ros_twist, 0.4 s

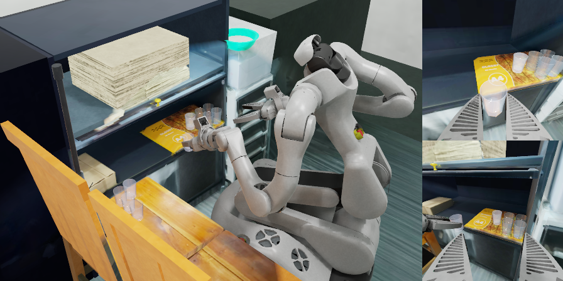R 336 -252 167, 92 2 -38, 2 -100 -1, 119. L 506 -81 83, 67 -51 -55, -60 -80 2, 48. Camera -221 1463 1256, 31 -76 -56, -93 -38 0

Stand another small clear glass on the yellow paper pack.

right_twist: {linear: {x: 0.000, y: 0.000, z: 0.000}, angular: {x: 0.00, y: 0.00, z: 0.00}}
right_gripper: {position: 0.119}
left_twist: {linear: {x: -0.008, y: -0.128, z: 0.003}, angular: {x: 0.01, y: -0.01, z: -0.40}}
left_gripper: {position: 0.044}
